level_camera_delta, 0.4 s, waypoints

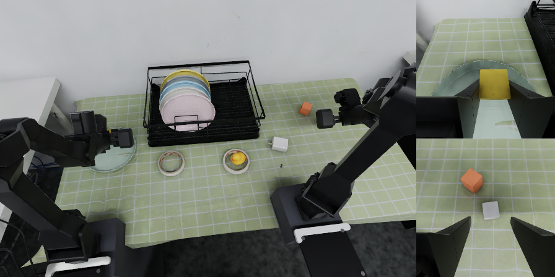R 437 639 494, -8 84 54, 99 1 13, 60. L -348 657 437, -8 70 71, 99 1 10, 27. Camera 711, -1 84 54, 100 1 0

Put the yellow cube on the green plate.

R500500500500500500499 L500528499500499500513
